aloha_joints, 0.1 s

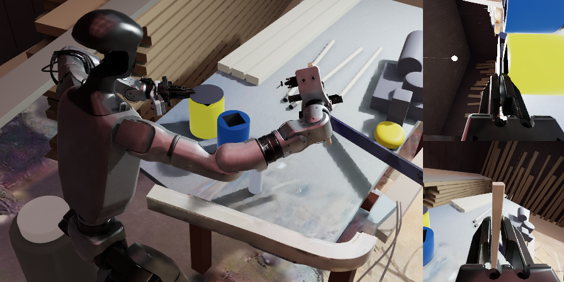R joints -62 -71 9 46 51 -2 68, 399 -271 303, 76 65 -2, 62 -72 31, 11. L joints -67 78 -88 -7 18 -12 39, 324 82 124, 64 -76 2, 1 -2 -100, 2. Camera -428 -830 957, 51 56 -65, 74 -67 0
[-1.169, 1.364, -1.532, -0.115, 0.318, -0.203, 0.674, 0.02, -1.088, -1.244, 0.159, 0.800, 0.882, -0.033, 1.182, 0.13]

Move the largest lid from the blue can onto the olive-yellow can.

[-1.172, 1.371, -1.540, -0.126, 0.316, -0.197, 0.664, 0.20, -1.088, -1.244, 0.159, 0.800, 0.882, -0.033, 1.182, 0.00]
